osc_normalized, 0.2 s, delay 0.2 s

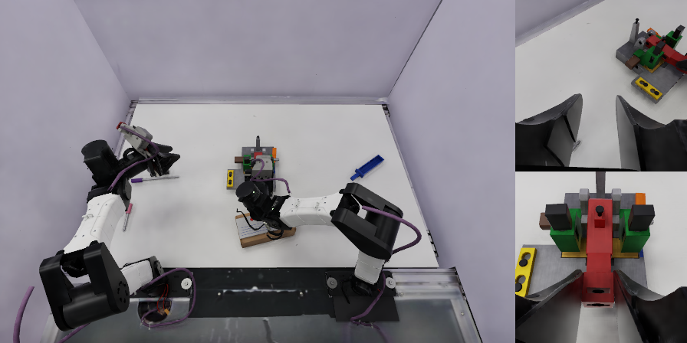R 325 1 85, 95 0 -31, 0 -100 0, 30. L 343 263 209, 70 -70 -14, -70 -71 0, 39. Camera -109 13 853, 51 -1 -86, -1 -100 1

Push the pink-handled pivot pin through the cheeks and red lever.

[-0.003, 0.000, -0.001, 0.000, 0.000, 0.000, 1.00, 0.000, 0.000, 0.000, 0.000, 0.000, 0.000, 0.14]
